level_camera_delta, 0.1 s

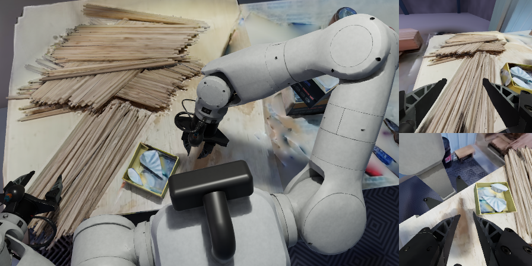R -15 934 228, -23 87 -44, -89 -1 45, 33. L -427 931 167, 12 59 80, 99 0 -14, 82. Camera 1095, 0 95 30, 100 0 0

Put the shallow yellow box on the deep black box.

R477519492499498500501
